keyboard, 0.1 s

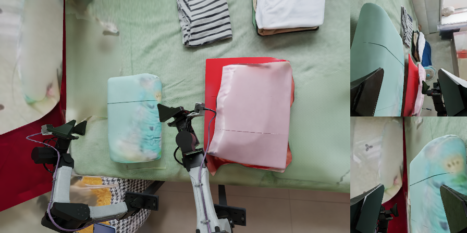R -200 619 66, -44 17 88, 28 96 -5, 87. L -661 617 4, 29 11 95, 27 -96 3, 86. Camera 855, -26 97 4, 97 26 0

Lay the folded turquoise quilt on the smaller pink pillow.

R> a5 f22 w1 x1 L> f20 s1
